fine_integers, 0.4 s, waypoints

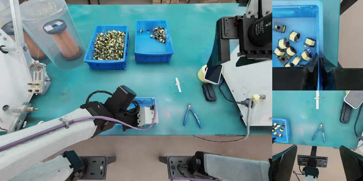R 284 -262 303, 47 6 -88, 5 -100 -4, 86. L 167 -6 37, 1 -66 -75, -100 -1 0, 4. Camera 51 -3 550, 49 1 -87, 0 -100 -1
28441,-26234,30331,-29940,-564,-7583,8611,16697,-628,3723,18161,-17960,6789,389

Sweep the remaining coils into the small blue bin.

27748,-27115,30650,-30429,-364,-7582,8700,16506,-434,3273,18074,-18022,6571,0
